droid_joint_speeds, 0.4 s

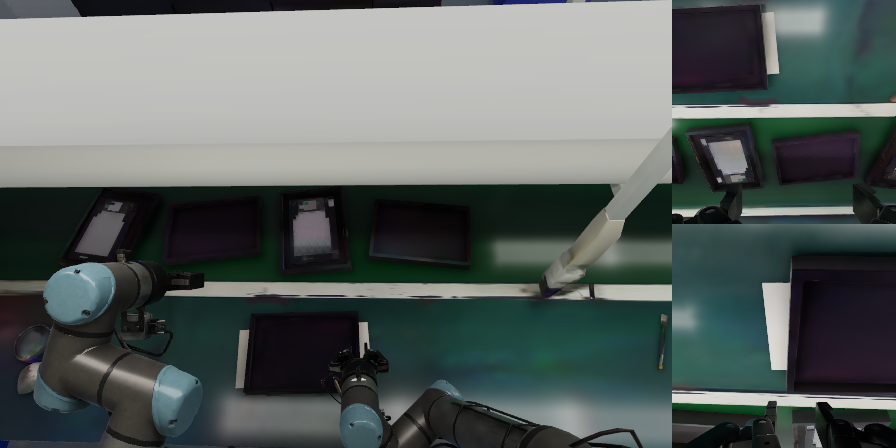R joints 133 -83 145 -189 -117 31, 329 13 129, 70 3 -71, -4 100 0, 35. L joints 72 -127 111 -103 -81 -15, 371 369 440, 49 1 -87, 0 100 1, 88. Camera 2 3 1223, 53 6 -84, 3 -100 -5

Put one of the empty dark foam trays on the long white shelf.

[-0.07, 0.55, 0.00, -0.58, 0.04, -0.06, 0.61, 0.00, 0.00, 0.00, 0.00, 0.00, 0.00, 0.00]
